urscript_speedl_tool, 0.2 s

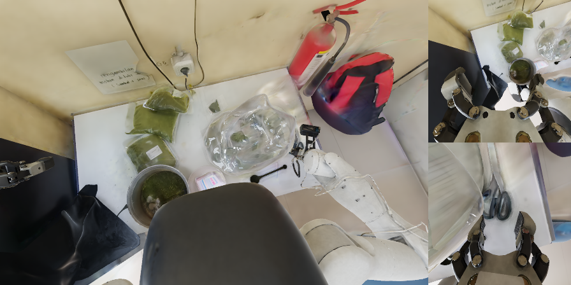R 383 913 220, 9 91 41, 98 -2 -18, 68. L -402 435 86, 1 83 56, 100 -1 0, 120. Camera 951, 0 96 27, 100 0 0

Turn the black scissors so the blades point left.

speedl(in_tool([0.033, 0.010, 0.044, -0.06, 0.00, 0.12]), a=5) # right
rq_move(111) # right
speedl(in_tool([0.000, 0.000, 0.000, 0.00, 0.00, 0.00]), a=5) # left
rq_move(0) # left
